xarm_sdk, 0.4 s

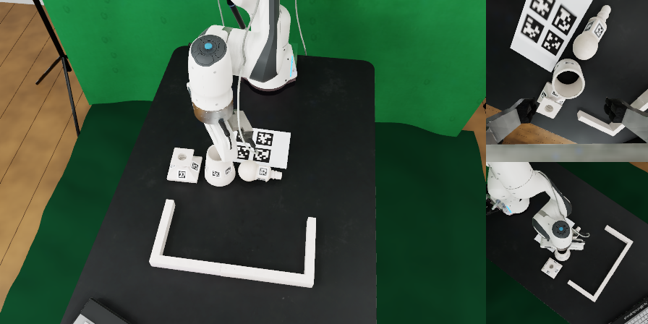R 376 -99 159, 0 0 -100, 86 51 0, 79. Camera 961 39 941, -56 -7 -83, -12 99 0
arm.set_servo_cartesian([376.1, -98.6, 159.0, -179.8, 0.0, 120.5])
arm.set_gripper_position(846)

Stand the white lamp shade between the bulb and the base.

finish()
